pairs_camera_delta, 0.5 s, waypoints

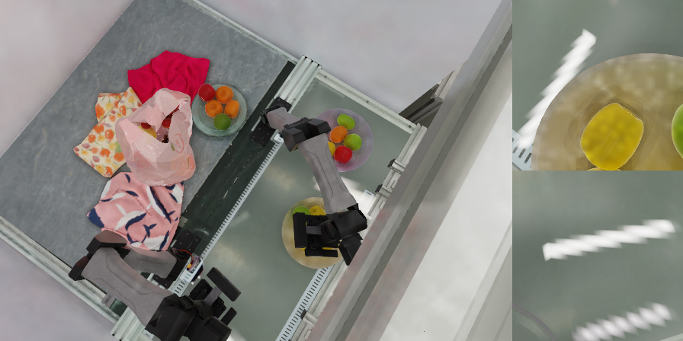R -143 415 787, 18 37 91, 74 56 -37, 74. L 207 220 903, -31 41 86, -1 -90 43, 68. Camera 1053, 0 -19 -98

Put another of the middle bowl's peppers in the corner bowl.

R: rotation rx=-0.1 ry=+0.0 rz=+0.0 | L: position x=-37 y=+25 z=+88 rotation rx=+4.6 ry=-5.1 rz=-2.1 grip=+1
